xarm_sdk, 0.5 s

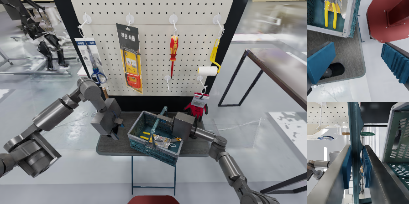R 485 -36 277, 44 90 -1, -1 -1 -100, 13. L 428 174 244, -4 -23 -97, -98 22 -1, 67. Base. Camera 58 0 827, 71 0 -71, 0 -100 0
right.set_servo_cartesian([485.3, -36.0, 276.6, -90.6, 0.3, -25.9])
right.set_gripper_position(149)
left.set_servo_cartesian([427.8, 173.8, 244.3, -179.1, -13.4, -103.0])
left.set_gripper_position(766)
base.move(0.0, 0.0, 0.0)

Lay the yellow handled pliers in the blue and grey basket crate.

right.set_servo_cartesian([489.4, -40.4, 267.1, -90.9, 0.7, -26.6])
right.set_gripper_position(0)
left.set_servo_cartesian([426.1, 182.2, 249.0, -179.3, -13.4, -102.8])
left.set_gripper_position(764)
